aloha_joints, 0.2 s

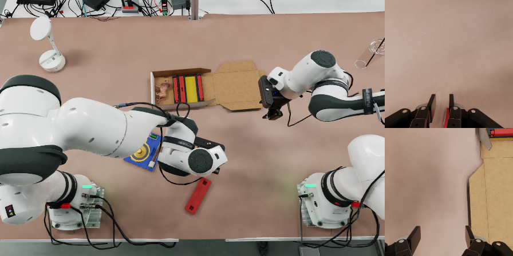R joints -78 46 99 -157 -55 140 -26, 320 -284 138, -2 25 -97, 100 7 0, 70. L joints -70 22 -13 -129 30 153 -87, 85 -22 61, 11 -6 -99, -33 -94 2, 24. Camera -91 14 1037, 34 1 -94, 0 -100 -1
[-1.213, 0.393, -0.225, -2.244, 0.516, 2.666, -1.527, 0.26, -1.367, 0.802, 1.726, -2.736, -0.953, 2.435, -0.459, 0.78]

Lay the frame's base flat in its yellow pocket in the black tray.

[-1.204, 0.338, -0.314, -2.287, 0.434, 2.611, -1.450, 0.26, -1.367, 0.802, 1.727, -2.736, -0.953, 2.435, -0.459, 0.78]
